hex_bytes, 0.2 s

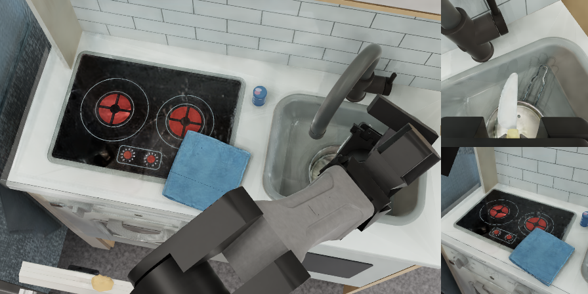R 186 849 252, 18 80 58, 83 19 -52, 15. Camera 905, 0 95 33, 100 0 0

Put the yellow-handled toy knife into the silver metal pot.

7FC8008088058077F7E35
